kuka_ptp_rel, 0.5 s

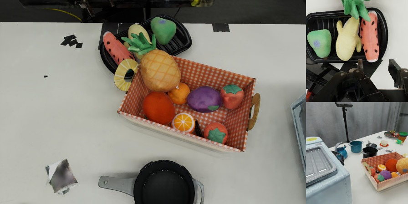R joints 2 -13 -7 -165 23 155 126, 360 -10 171, 8 19 -98, 49 -86 -12, 46. Camera 797 104 555, -45 0 -89, 1 100 0

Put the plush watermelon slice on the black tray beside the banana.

PTP_REL {A1 0.10, A2 0.07, A3 -0.14, A4 -0.09, A5 0.05, A6 0.15, A7 -0.11}
GRIP(45.9)
